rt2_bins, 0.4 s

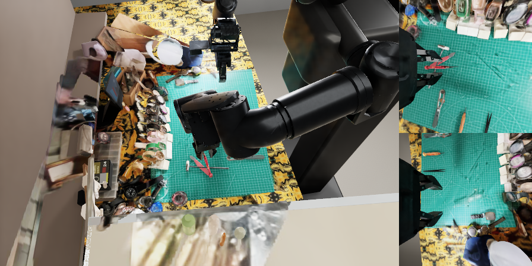R 190 -258 120, 0 0 -100, -12 -99 0, 59. L 314 59 62, 0 1 -100, -100 -9 0, 31. Camera 430 585 1040, -9 -53 -84, -98 18 0

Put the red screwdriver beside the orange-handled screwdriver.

0 128 128 128 128 128 128 111 127 128 124 127 127 129 184
